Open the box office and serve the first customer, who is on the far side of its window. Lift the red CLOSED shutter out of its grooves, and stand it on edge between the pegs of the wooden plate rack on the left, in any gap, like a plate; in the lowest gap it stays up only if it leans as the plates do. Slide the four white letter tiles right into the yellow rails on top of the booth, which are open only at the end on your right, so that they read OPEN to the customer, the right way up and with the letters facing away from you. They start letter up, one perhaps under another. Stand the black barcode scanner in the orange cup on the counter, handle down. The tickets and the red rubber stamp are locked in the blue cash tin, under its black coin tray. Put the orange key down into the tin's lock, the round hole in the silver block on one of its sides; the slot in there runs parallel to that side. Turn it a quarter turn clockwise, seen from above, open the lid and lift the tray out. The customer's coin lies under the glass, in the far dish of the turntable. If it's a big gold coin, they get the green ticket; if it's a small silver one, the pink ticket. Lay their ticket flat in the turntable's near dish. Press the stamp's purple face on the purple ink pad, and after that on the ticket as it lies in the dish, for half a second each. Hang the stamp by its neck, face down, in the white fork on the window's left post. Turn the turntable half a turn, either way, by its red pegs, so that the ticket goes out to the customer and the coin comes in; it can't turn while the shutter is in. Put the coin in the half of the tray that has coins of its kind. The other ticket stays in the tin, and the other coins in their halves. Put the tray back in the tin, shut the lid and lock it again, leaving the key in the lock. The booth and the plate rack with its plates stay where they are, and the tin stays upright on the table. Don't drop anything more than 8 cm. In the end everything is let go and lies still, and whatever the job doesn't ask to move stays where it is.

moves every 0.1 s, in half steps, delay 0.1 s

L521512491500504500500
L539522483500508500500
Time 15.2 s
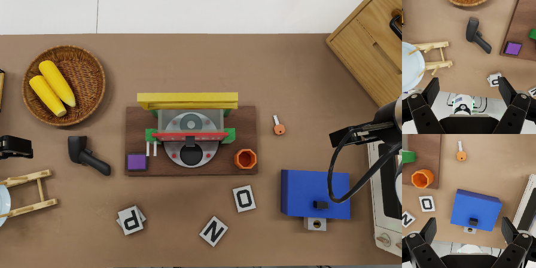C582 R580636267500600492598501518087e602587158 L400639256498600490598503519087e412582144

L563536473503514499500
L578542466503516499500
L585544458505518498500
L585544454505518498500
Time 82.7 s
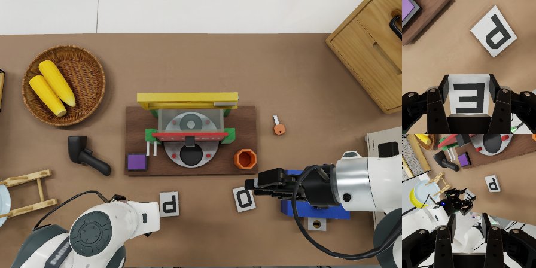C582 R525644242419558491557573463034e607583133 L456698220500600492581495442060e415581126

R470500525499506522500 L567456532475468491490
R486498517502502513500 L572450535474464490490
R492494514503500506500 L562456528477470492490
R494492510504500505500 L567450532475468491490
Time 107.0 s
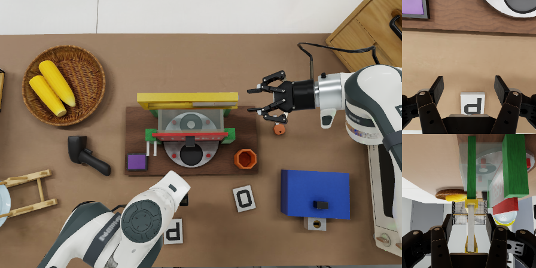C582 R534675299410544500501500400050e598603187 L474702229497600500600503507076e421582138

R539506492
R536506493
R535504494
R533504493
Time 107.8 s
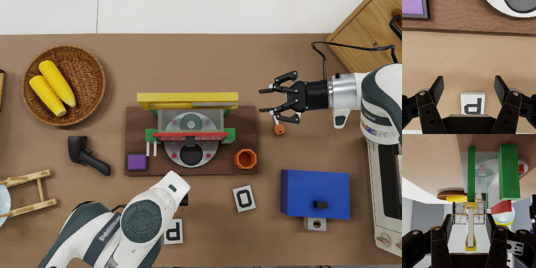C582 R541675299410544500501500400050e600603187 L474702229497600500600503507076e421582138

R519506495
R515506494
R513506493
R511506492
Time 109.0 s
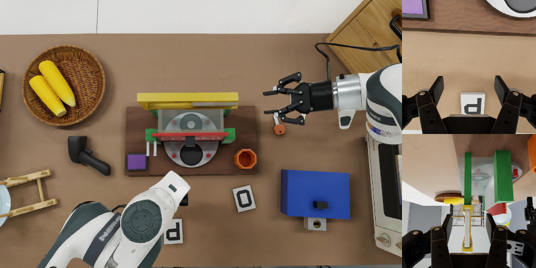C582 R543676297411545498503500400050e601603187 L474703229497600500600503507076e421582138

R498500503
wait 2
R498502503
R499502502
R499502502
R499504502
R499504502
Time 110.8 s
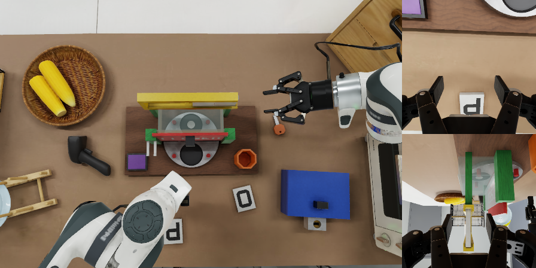C582 R543676298411545497503499400050e601603187 L475703227498600500600502506076e421582137

L509496406
L502492419
L498492430
L495494440
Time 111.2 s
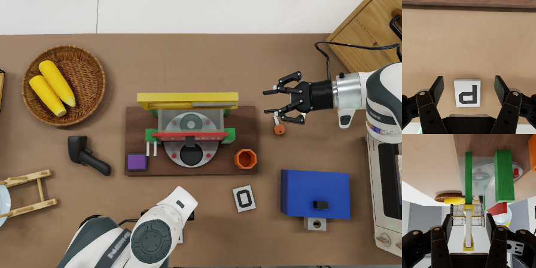C582 R543676298411545497503499400050e601603187 L478703218497600499600503505076e420581133

L493496446
L495496451
L495496456
L496496459
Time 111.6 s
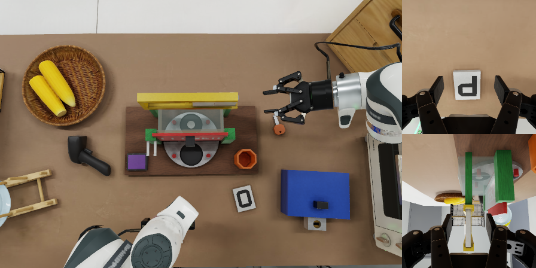C582 R543676298411545497503499400050e601603187 L479703213497600499600503505076e418581129

L495498460
L495498460
L494498465
L493498471
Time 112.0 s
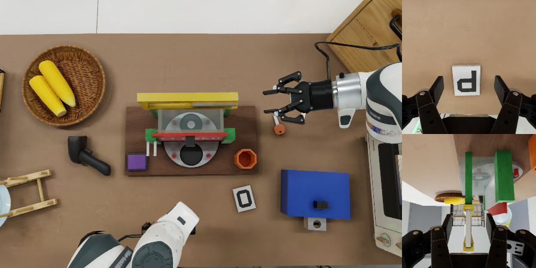C582 R543676298411545497503499400050e601603187 L479703210497600499600503505076e418581127

L493498476
L494498478
L493498480
L494498483
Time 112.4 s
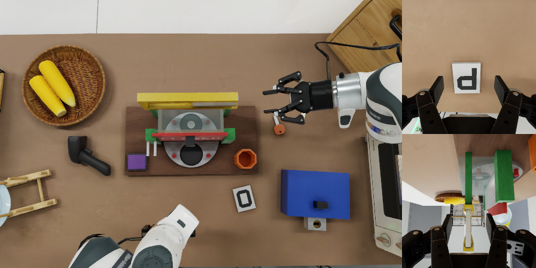C582 R543676298411545497503499400050e601603187 L479703208497600499600503506076e417581125

L495498488
L498498495
hold
hold
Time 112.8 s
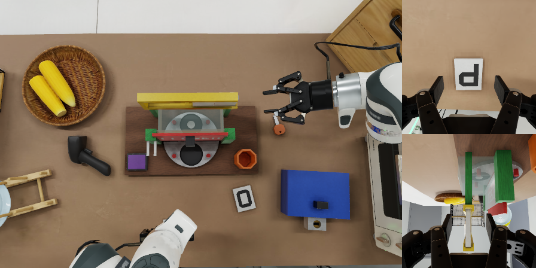C582 R543676298411545497503499400050e601603187 L478703206497600501600503507076e416581122

L503502504
L503502504
L503502504
L503502504
L503502504
L503502504
L503502504
L503502504
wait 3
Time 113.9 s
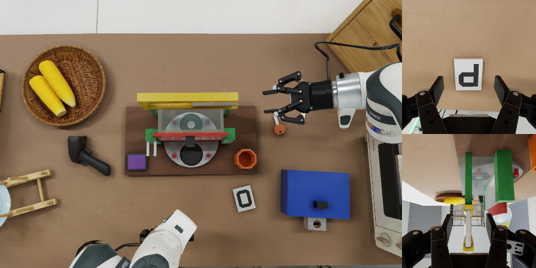C582 R543676298411545497503499400050e601603187 L478703207498600500600502507076e416581122

hold
hold
hold
hold
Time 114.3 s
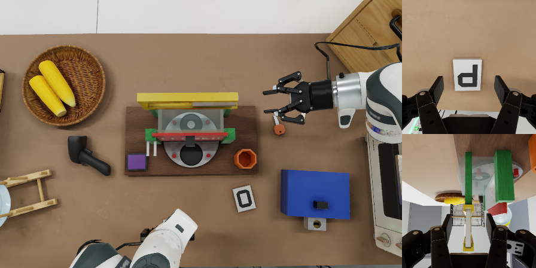C582 R543676298411545497503499400050e601603187 L478703207498600500600502507076e417581124

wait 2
L495522502499502502500
L492546502
L491562504
L490570506
L486564504
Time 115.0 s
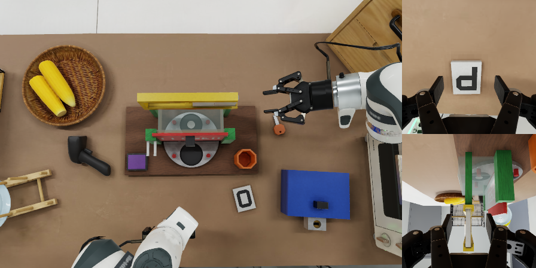C582 R543676298411545497503499400050e601603187 L479709207498600499600502507076e418581127

L486554504
L486536504505504503500
L487528502505504503500
L487524502505504503500
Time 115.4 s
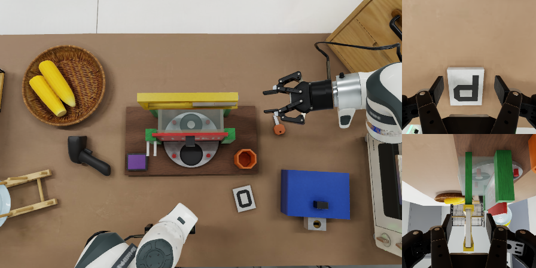C582 R543676298411545497503499400050e601603187 L479715208498600498600502507076e421581132

L486524501505504503500
L486524501505504503500
L487524499504502505500
L487524499504502505500
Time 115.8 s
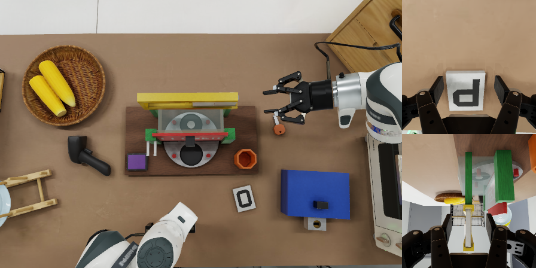C582 R543676298411545497503499400050e601603187 L478718208498600498600502507076e422582134

L488518500505502503500
L488514500505502503500
L489508499505502503500
L489506499505502503500
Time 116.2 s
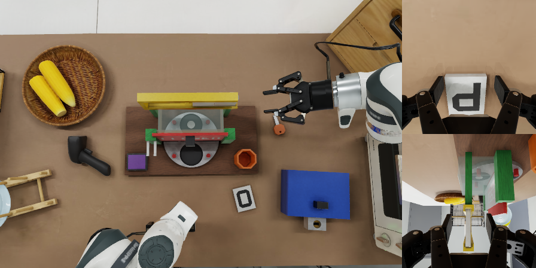C582 R543676298411545497503499400050e601603187 L478720208498600498600502507076e422582136

L489504499505502503500
L489504499505502503500
L489504499
L492500498
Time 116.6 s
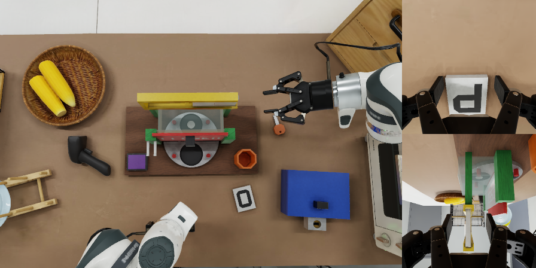C582 R543676298411545497503499400050e601603187 L478720208497600499600503506076e422582136

L494498499
L497496498
L498494499
L498494499
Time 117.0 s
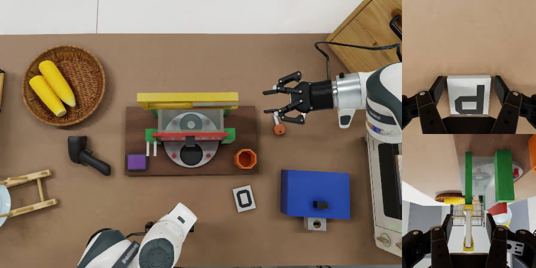C582 R543676298411545497503499400050e601603187 L477721208497600500600503506076e422582136

L498496499
hold
hold
hold
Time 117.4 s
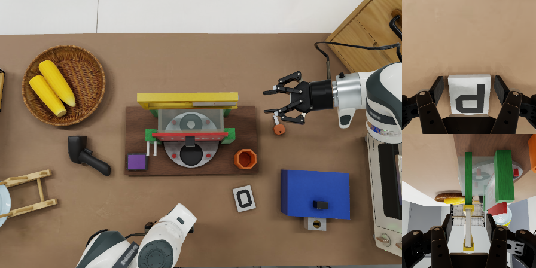C582 R543676298411545497503499400050e601603187 L477720208497600500600503506076e422582135

hold
hold
R494490483509494500500 L502500501500500500460
R485478464520488502500 L502500501500500500460
R477464442531482501500 L502500501500500500460
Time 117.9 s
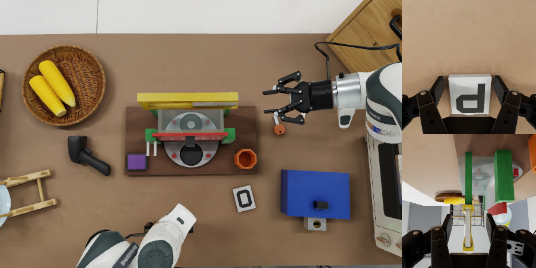C582 R542675297411545497504502400050e601602185 L477720208497600500600503506060e422582135

R472454423541478500500 L502500501500500500460
R470448410546476500495 L502500501500500500460
R470448406548474499495 L502500501500500500460
R470452406551476499493
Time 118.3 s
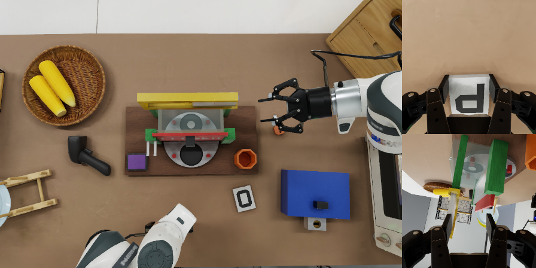C582 R538669289411544494515517403047e601597180 L477720208497600500600503506060e422582135

R470456406551476499500
R470458406551476499500 L500476500
R470458406551476499500 L500452500
R472460414549478498500 L505424507497498498490
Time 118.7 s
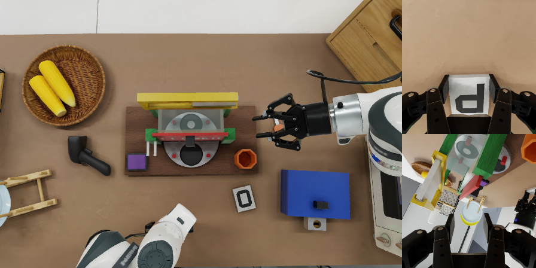C582 R533660275411546492529541414043e601590167 L477719208497600501600503506060e421582133

R476462420545480497500 L511404513493496496490
R482470433539484499500 L516402513490494494490
R484474438537486500494 L526408523483492489490
R484476443535486499494 L534416533477490483490
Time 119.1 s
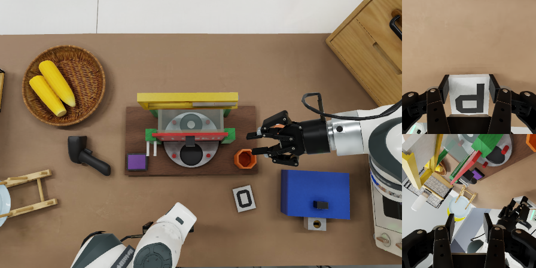C582 R529654264412547492537556426043e602586156 L478707211498600501599502510060e419581129

R483476445535484499494 L543420542473488478490
R487482458528490499500 L536444534477492483490
R487480458528490499500 L540448538476492482490
R488480456530488500500 L548448541472492480490
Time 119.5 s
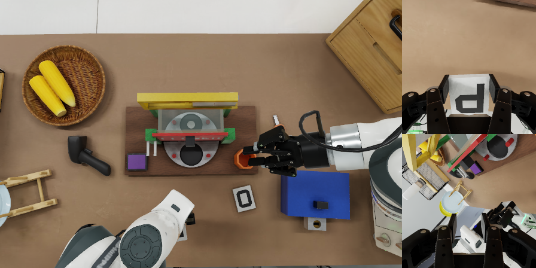C582 R526651258413548491542564436037e602585150 L481697216504600495599497516060e418581129

R483476452534486501500 L555438549469490478490
R486480463527490501500 L546452541474494481490
R487478461528490499500 L547450547475494479490
R487478458530488500500 L552446547473492478490
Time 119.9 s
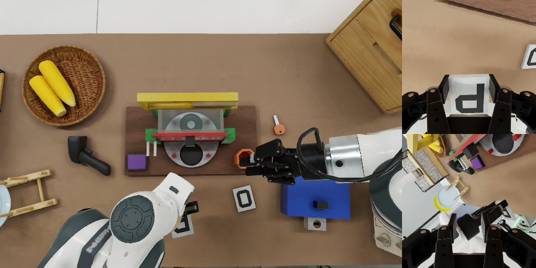C582 R524647251413549491546571447037e603584143 L486689222513598486597491524060e420582136

R484476455532486500500 L556434552472490476490
R488482464525490500500 L546448544477494480490
R494488478518494501500 L547446547475492479490
R499496490513498501500 L551442549473492478490
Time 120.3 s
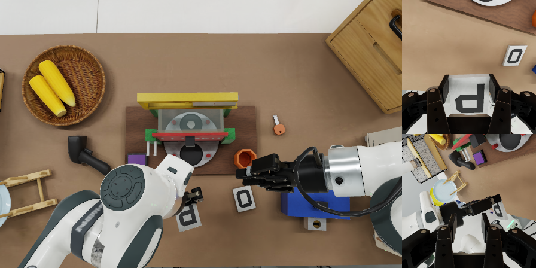C582 R522643246414550491549576458037e604583138 L491681229521596479594486531060e421583142

R501502498509500500500 L557432554471488475490
R499504502506500501500 L547446547477492480490
R499504502506500501500 L548444550477490480490
L551442549475490479490
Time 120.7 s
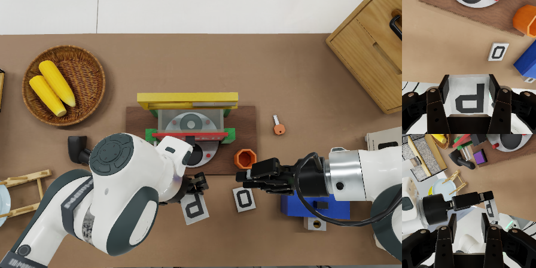C582 R522644245414551492549577459037e604583136 L495673235530592473591482538060e423584149

L552438550473488478490
R502496501 L547442547477490480490
R502494501 L542450544478492481490
R502494501 L539458537482494483490
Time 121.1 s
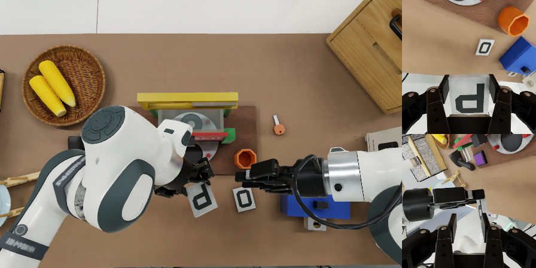C582 R522644245414551493549578461037e604583136 L500665241538587468587479545060e424586155

L535464531484496484490
L531468526485498485490
L527470522487498486490
L523472520486498488490
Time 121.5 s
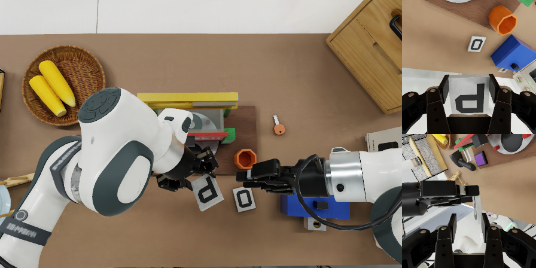C582 R522644246414551493549578461037e604583136 L503661244542584466584478549060e425588160

L523474517488498489490
L523474517488500489490
L521476516489500487490
L518480512491500488490
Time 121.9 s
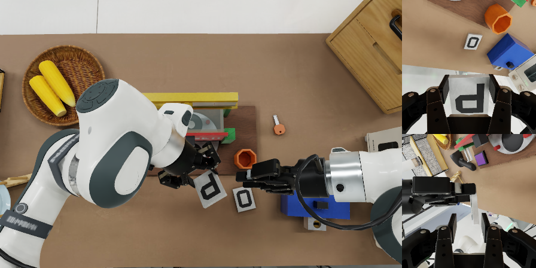C582 R522644246414550493549578461037e604583136 L504659246544582464583477551060e425589162

L515484510491502491490
L514488508491502491490
L513488505491502491490
L513488505493502492490
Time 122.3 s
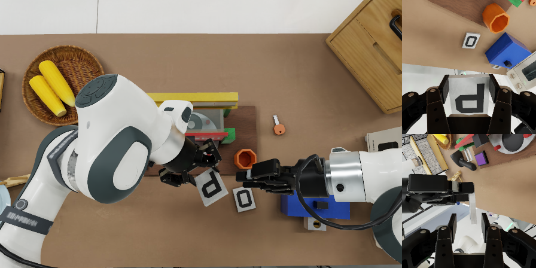C582 R522643246414550493549578461037e604583136 L505659247545582464583477552060e426590163

L511488504493502492490
L509492505495502493490
L507496504496502495490
L505500503
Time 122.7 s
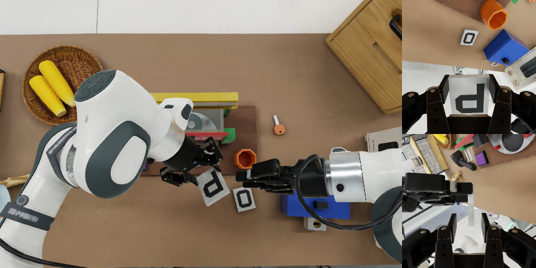C582 R522643246414550493549578461037e604583136 L506657247548579461582476553060e426590165

hold
hold
hold
hold
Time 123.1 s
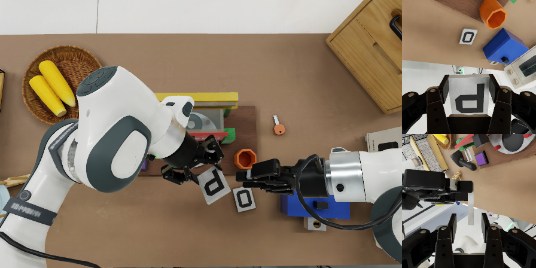C582 R522643246414550493549578461037e604583136 L506657248548578461582476552060e426591166

hold
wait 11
R485510498
R471522498
R447536496502500501500
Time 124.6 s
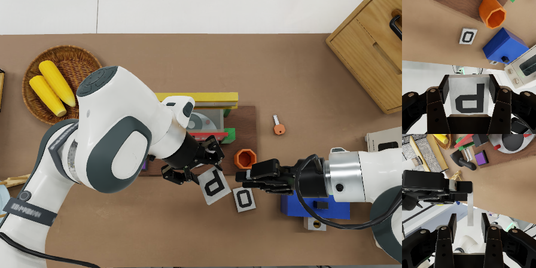C582 R521644245414550492549578460037e604583136 L507657247548579461582476552060e426591166

R436544496
R441542499
R447538500
R457532504
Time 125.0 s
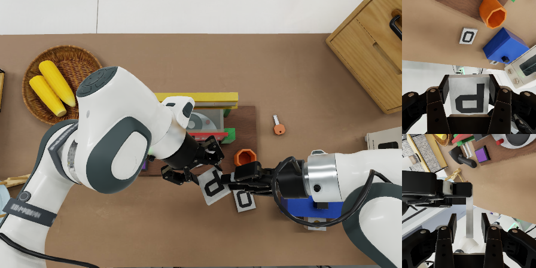C582 R512649244413549491548578460037e602583139 L506657247548579460582476552060e426591166

R463526505
R468524505
R476518505
R481516505
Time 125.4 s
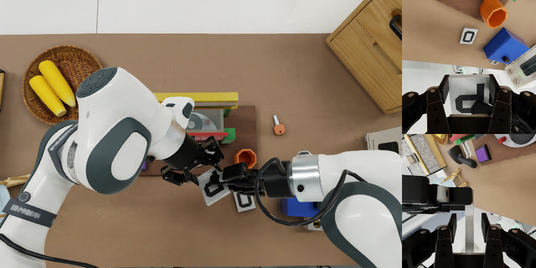C582 R508652243413549491548578460037e601583141 L506657247548579460582476552060e426591165

R483514506
R481514505505502498500
R479514504
R478516506505502498500
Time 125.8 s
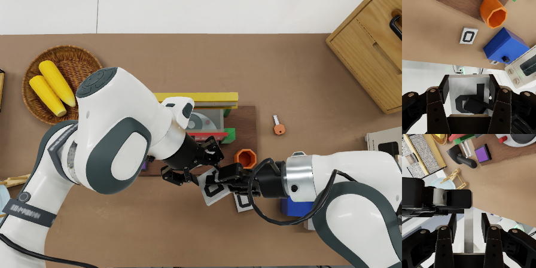C582 R506653243413549491548578460037e601584142 L506657247548579460582476552060e426591165

R483512506505502498500
R486510508505502498500
R491506509507502499500
R492504510507502499500
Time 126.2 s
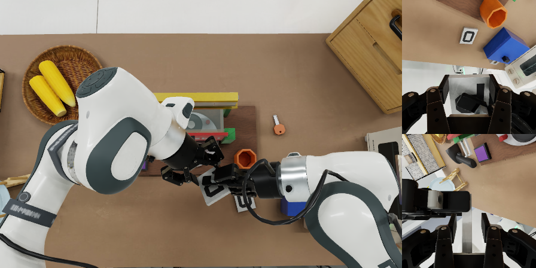C582 R504655243413549490548578459037e600584142 L506657247548579460582476552060e426591165

R494502510507502499500
R495504509505502498500
R494504506
R495502504
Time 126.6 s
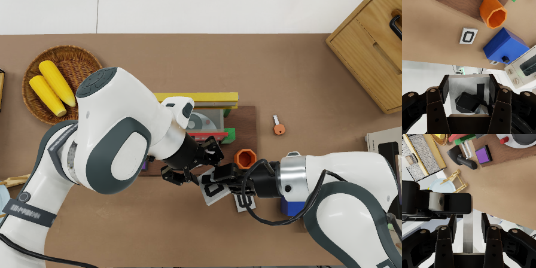C582 R503655243413549492548578461037e600584142 L506657247548579461582476552060e426591165

hold
hold
R502498501500500500463
R500498500500500500463
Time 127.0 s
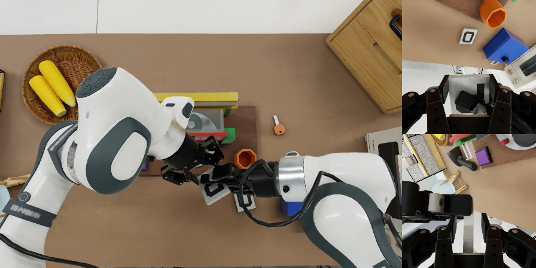C582 R503655244413550492548578461037e600584143 L506657247548579461582476552060e426591165

R500498500500500500463
R500498500500500500479
R502500501500500500489
R502500501500500500489
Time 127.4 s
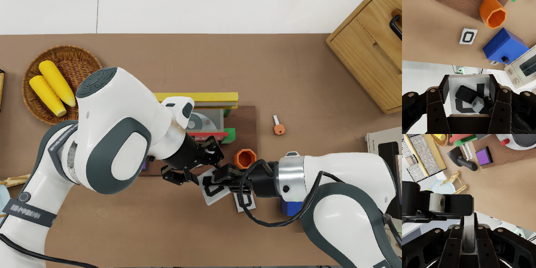C582 R503655244413549492548578461010e600584143 L506657247548579461582476552060e426591165

R500500500500500500489
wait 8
L500500500500500500517
L500500500500500500517
L500500500500500500517
L500500500500500500511
